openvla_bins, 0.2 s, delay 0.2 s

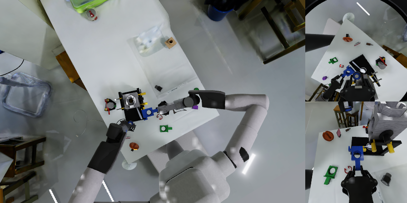R 37 53 1244, -68 22 70, -26 -97 5, 20. L -130 129 1119, 15 -9 98, -92 -37 11, 35. Camera 1318, -1 -5 -100

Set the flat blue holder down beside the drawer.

122 148 131 129 128 117 0 125 144 141 122 120 136 0
